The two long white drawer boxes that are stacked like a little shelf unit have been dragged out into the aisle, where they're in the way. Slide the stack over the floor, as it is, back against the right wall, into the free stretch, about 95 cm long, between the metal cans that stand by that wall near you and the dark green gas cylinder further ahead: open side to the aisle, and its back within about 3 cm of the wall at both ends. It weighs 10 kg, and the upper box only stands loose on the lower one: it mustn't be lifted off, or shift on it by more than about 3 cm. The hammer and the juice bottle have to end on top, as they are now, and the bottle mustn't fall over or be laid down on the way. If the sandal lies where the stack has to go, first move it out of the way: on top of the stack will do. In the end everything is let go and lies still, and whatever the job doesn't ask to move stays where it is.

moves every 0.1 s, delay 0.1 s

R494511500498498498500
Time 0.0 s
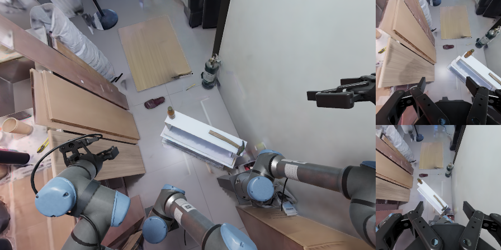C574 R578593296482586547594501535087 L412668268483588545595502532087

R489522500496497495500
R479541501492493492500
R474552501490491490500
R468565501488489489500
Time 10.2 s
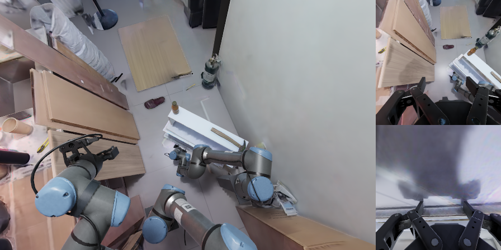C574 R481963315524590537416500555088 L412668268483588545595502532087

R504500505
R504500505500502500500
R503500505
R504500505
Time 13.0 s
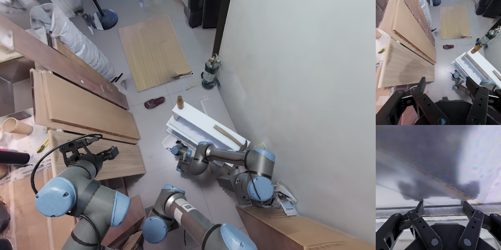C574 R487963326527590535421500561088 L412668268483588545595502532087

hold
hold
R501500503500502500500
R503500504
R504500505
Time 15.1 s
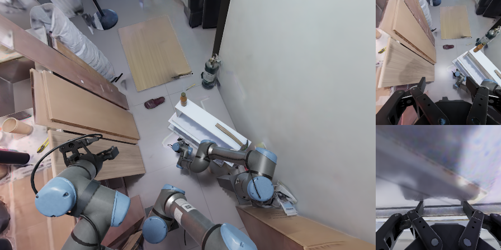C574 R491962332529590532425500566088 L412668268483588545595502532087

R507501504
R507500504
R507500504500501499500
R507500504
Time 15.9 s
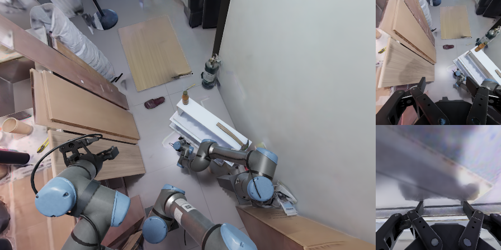C574 R494963334529590532427500568088 L412668268483588545595502532087

R506500504
R506500504500502499500
R506501504
R507501504
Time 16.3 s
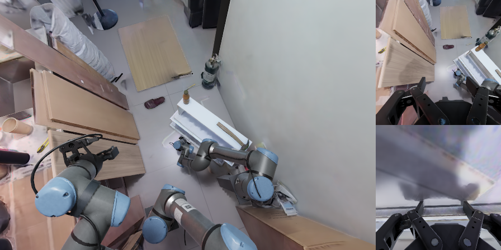C574 R496962336530590532428500569088 L412668268483588545595502532087

R507501504500502500500
R507500504
R507500504
R506500504
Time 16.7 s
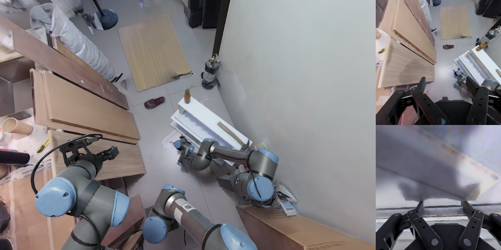C574 R497963337531590531429500570088 L412668268483588545595502532087

R505499504500501500500
R505499504
R505499504500502500500
R504499505
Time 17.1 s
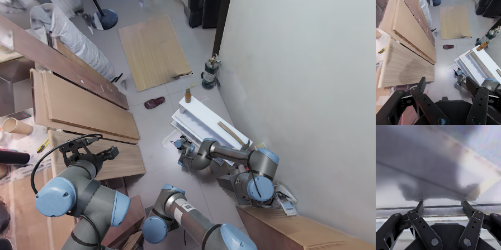C574 R499963338531590530429500571088 L412668268483588545595502532087

R505500505
R504500505501502500500
R505500504
R506500504
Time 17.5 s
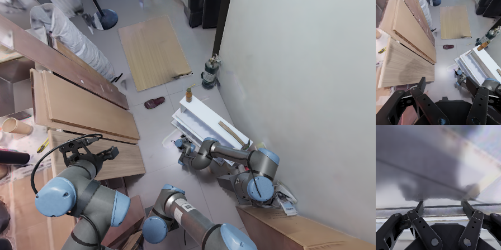C574 R500963339531590530431500572088 L412668268483588545595502532087

R507500504500501499500
R506499505
R506500504500502500500
R506500504
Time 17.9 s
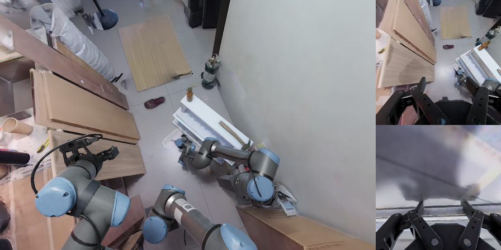C574 R502963340532590530431500573088 L412668268483588545595502532087

R505500504
R505499504500501500500
R506500504
R506500504500502499500
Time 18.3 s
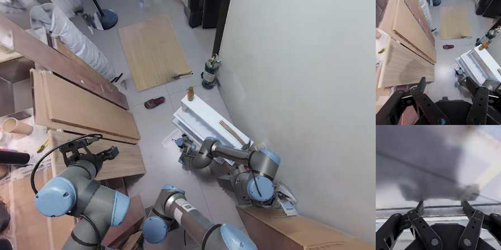C574 R503963341532590529432500574088 L412668268483588545595502532087

R505500504
R506500503
R507500504500502500500
R507500504
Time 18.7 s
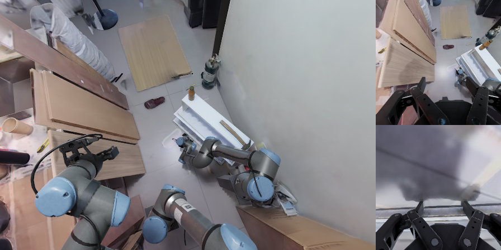C574 R504963342533590529433500575088 L412668268483588545595502532087

R506499505
R505499504
R505499504500502500500
R505499504
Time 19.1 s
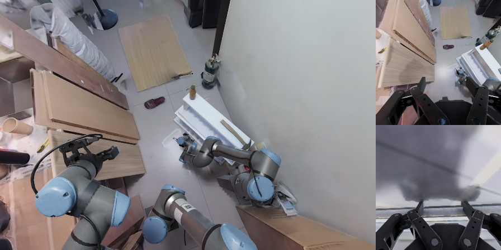C574 R506963343533590528434500576088 L412668268483588545595502532087

R505499504
R504499503
R502499502
hold
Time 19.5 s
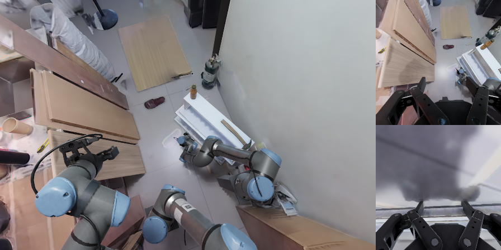C574 R508963344533590528435500576088 L412668268483588545595502532087

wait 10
R502499502
R503499503501501500500
R504499504
R505499504
R506500504500502500500
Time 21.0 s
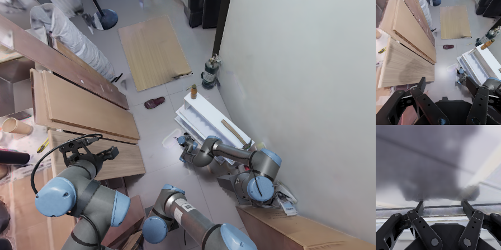C574 R508963345533590528436500577088 L412668268483588545595502532087

R506500504
R505500504
R505500503
R506500503
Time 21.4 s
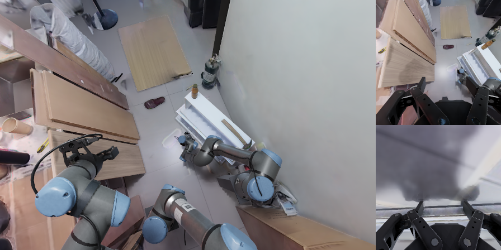C574 R509963346534590527437500578088 L412668268483588545595502532087

R507500503500501499500
R507500502
R505500503
R506500503501502500500
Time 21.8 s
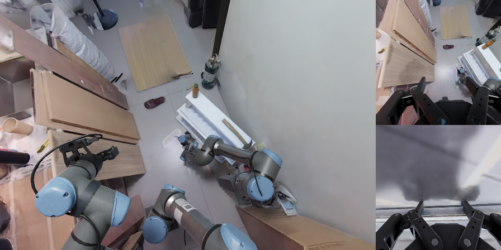C574 R511963346534590527437500578088 L412668268483588545595502532087

R506500503
R506500503
R505500504
R505499504
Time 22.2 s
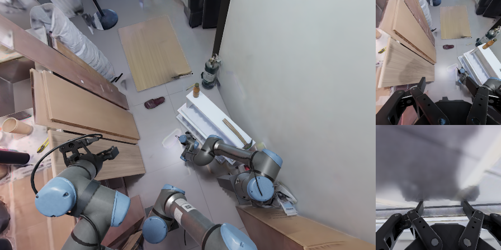C574 R512963347534590527439500579088 L412668268483588545595502532087

R506500503500501500500
R506500502
R506500503500502500500
R505500503
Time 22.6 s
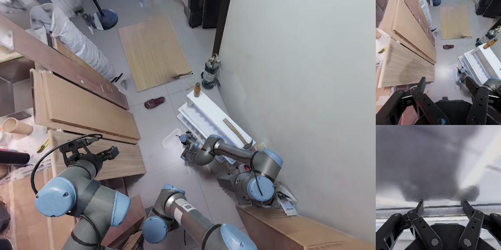C574 R514963348534590527439500579088 L412668268483588545595502532087

R506499503
R505499503
R506500503500501499500
R505500504
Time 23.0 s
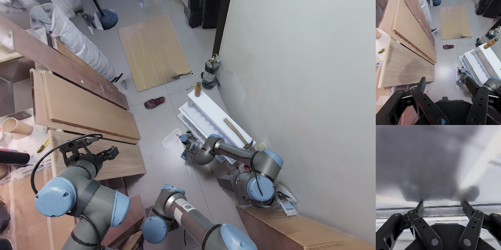C574 R515963349535590526440500580088 L412668268483588545595502532087

R506500503500502500500
R507500503
R507500503
R505499503
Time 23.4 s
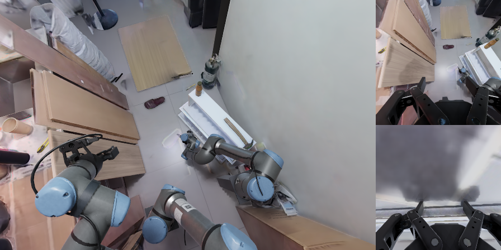C574 R517963350535590525441500581088 L412668268483588545595502532087

R505499503500501499500
R505500503
R505500504500502500500
R506500503
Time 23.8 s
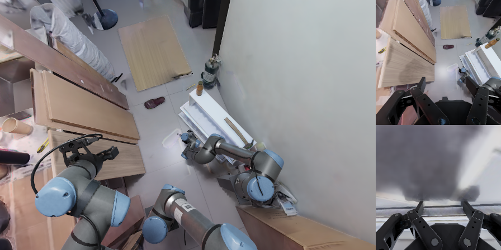C574 R518963350536590525442501581088 L412668268483588545595502532087

R507500502
R506499503
R504499503501501499500
R505499504
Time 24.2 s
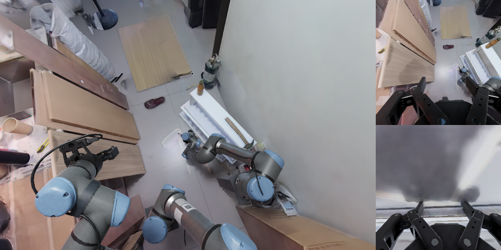C574 R519963351535590525442500582088 L412668268483588545595502532087

R505499504501502500500
R505500503
R506500502
R505500503500502500500
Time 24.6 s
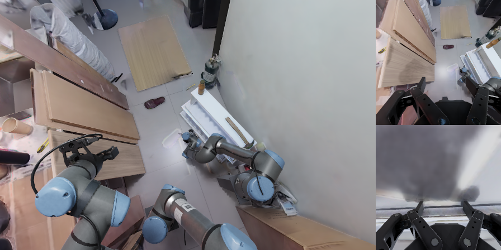C574 R521963352536590525443500582088 L412668268483588545595502532087

R506500503
R506500503
R506500502
R506500502500501499500
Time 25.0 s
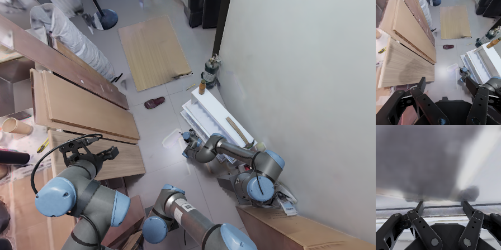C574 R522963353536590524445500583088 L412668268483588545595502532087

R506500503
R506499503
R507500503500502500500
R507500502
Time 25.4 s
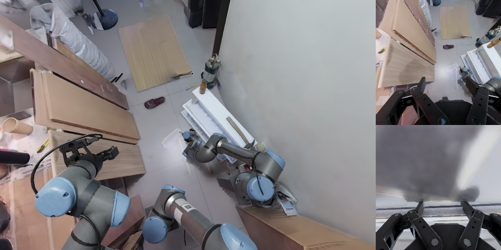C574 R523963353537590524445500584088 L412668268483588545595502532087

R505500503
R505500502
R506500502500501500500
R507500502
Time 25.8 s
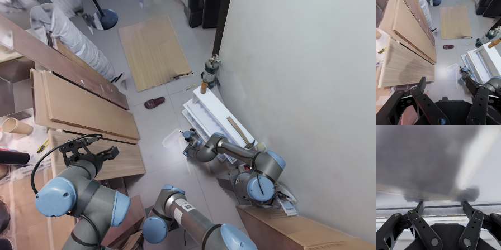C574 R524963354537590523446500584088 L412668268483588545595502532087

R507500502500502499500
R506499503
R505499503
R506500503501501500500
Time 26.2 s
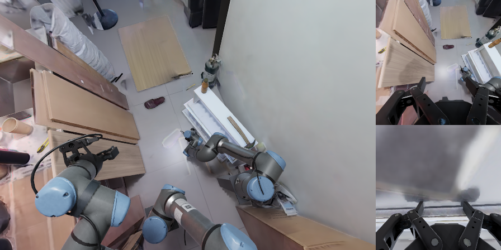C574 R526963355537590522448501585088 L412668268483588545595502532087

R506500503
R506500503500502500500
R507500502
R506500501
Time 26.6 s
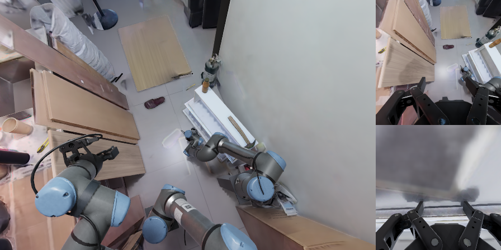C574 R527963356537590522448500586088 L412668268483588545595502532087

R504500500
hold
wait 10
R494495497
R488492492
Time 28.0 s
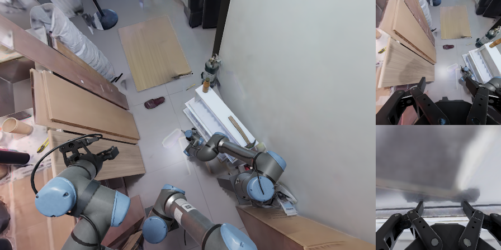C574 R528963355538590522449501586088 L412668268483588545595502532087

R479478488
R475467488
R472448489501500500500
R472438491502500499500
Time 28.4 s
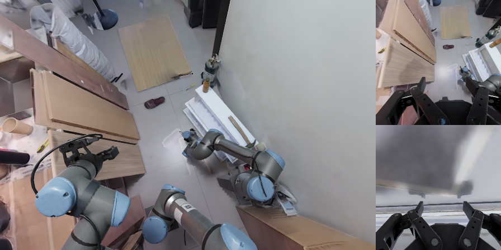C574 R523955351538590522449501586087 L412668268483588545595502532087

R473427496502500497500
R475425501503499497500
R478424507503499496500
R480424510504499496500
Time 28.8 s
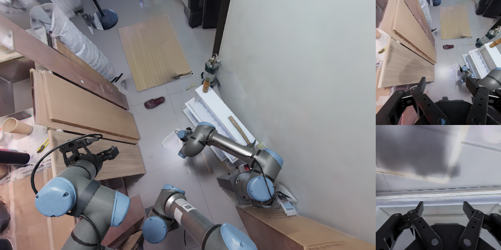C574 R515929349542588524449501586087 L412668268483588545595502532087

R486424516503499495500
R490424520504499495500
R500437529503499496500
R507448536503499497500
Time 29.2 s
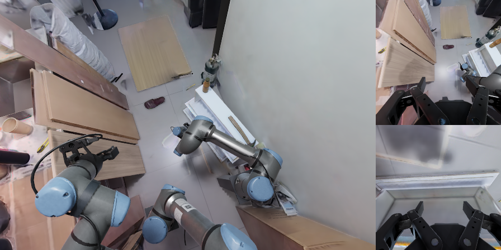C574 R510902354547584528448500585087 L412668268483588545595502532087

R515472536
R517487532
R515499523
R512500517
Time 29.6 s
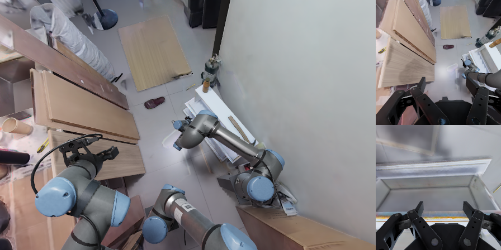C574 R516892367548582530447500585087 L412668268483588545595502532087

R507500510
R505500508
R504500506
R504500506
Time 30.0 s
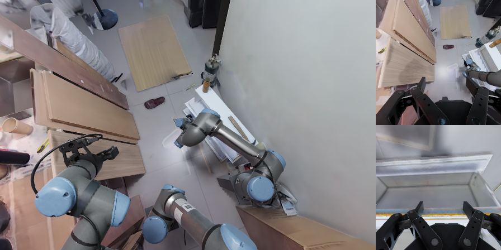C574 R518892371548582530447500585087 L412668268483588545595502532087

R504500506
R504500506
R504500506
R504500506
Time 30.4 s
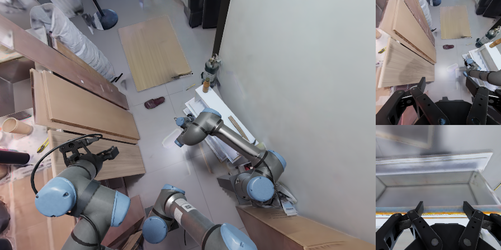C574 R520892373548582530447500585087 L412668268483588545595502532087

R505501506
R505501506
R504500504
R502500502
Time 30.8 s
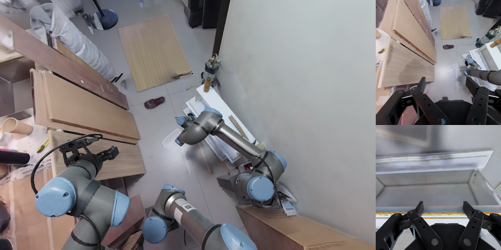C574 R521892375548582530447500585087 L412668268483588545595502532087

hold
hold
R494500492
R486501485
R475511472
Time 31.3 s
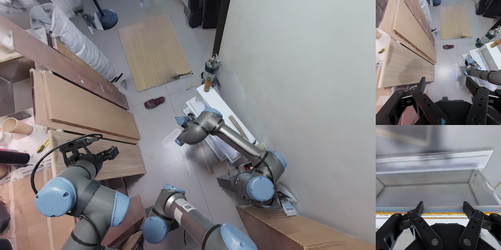C574 R520893374549582530447500585087 L412668268483588545595502532087

R467519468
R475540463499500502500
R486554464498501503500
R500565469497501505500
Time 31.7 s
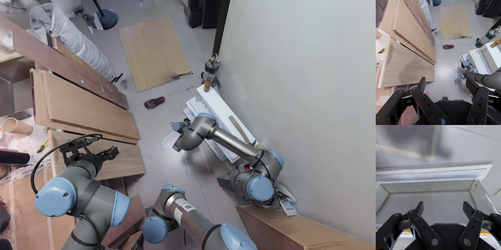C574 R512902362548583530447500585087 L412668268483588545595502532087

R506567474496501505500
R514568479496500506500
R517568482496501505500
R520567488497501505500
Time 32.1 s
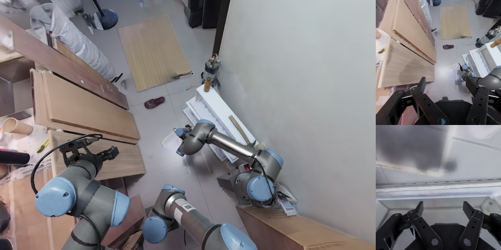C574 R514927353542587525448500585087 L412668268483588545595502532087

R520567491498501505500
R518557496498500503500
R514546499
R510531503
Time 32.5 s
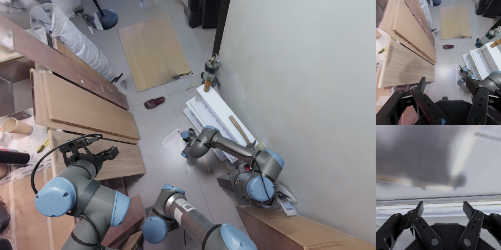C574 R521949350538590523449500586087 L412668268483588545595502532087

R508524503
R505517504
R504514503
R504510502
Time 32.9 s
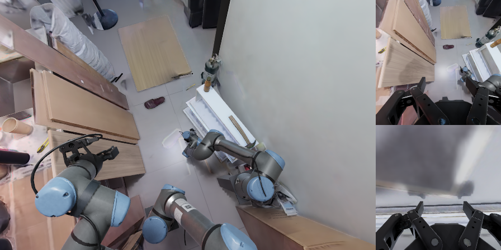C574 R524958352538590522449501586087 L412668268483588545595502532087

R504508501
R505507503
R506507505
R507506505
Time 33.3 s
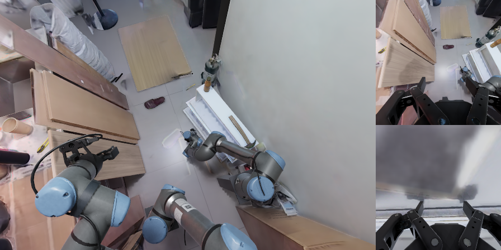C574 R525961353538590522449501586087 L412668268483588545595502532087

R507505504
R506503503
R505501503
R504500503
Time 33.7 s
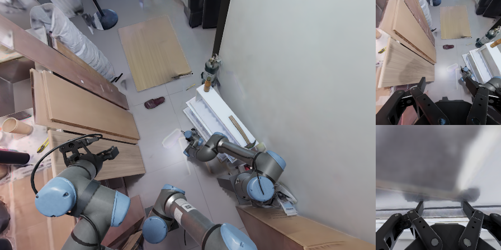C574 R528963354538590522449501586087 L412668268483588545595502532087

R503500503
R502500503
R503500502
R505500503500501501500
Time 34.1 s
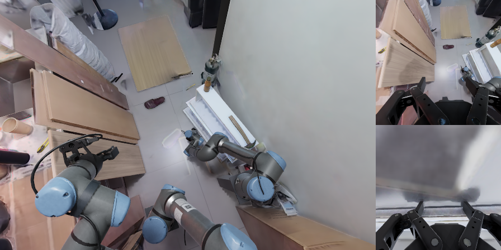C574 R529963355538590522448501586087 L412668268483588545595502532087

R506500503
R506500503
R504499502500501499500
R504499503
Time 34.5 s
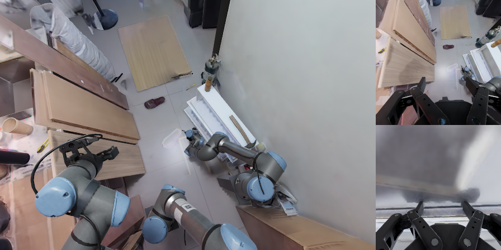C574 R530963356537590522449500586088 L412668268483588545595502532087

R505499503501502500500
R505500503
R505500502
R505500503
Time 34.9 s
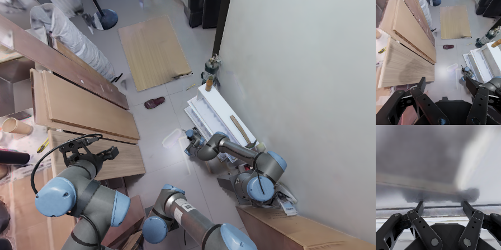C574 R531963357538590522450500587088 L412668268483588545595502532087

R506500503500501499500
R506500502
R506500501500502500500
R506500501
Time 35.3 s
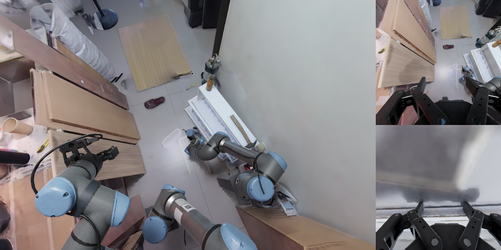C574 R532963357538590521451500587088 L412668268483588545595502532087

R506500502
R505499503
R505499503500501499500
R506500503
